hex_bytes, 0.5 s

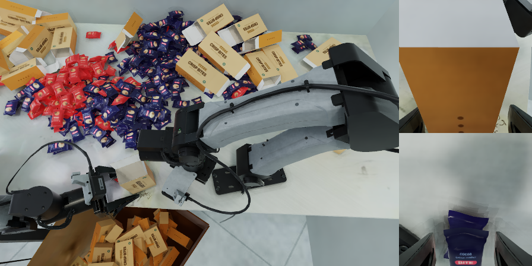R -12 567 164, 1 100 4, -88 -1 47, 51. L -175 551 121, 90 21 39, 40 0 -92, 69. Camera 599, 0 90 43, 100 0 0

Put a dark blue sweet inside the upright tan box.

7F68068058008008007E27FC7FE8028008008004EA
